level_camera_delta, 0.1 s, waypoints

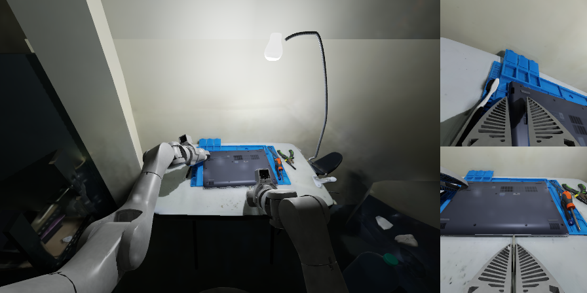R 140 603 506, -4 70 72, 100 0 7, 4. L -78 596 737, 26 62 74, 89 -45 6, 34. Base. Camera 624, 0 58 81, 100 0 0

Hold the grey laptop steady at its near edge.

R500499501500500500496 L502502500501501500499 B500500499
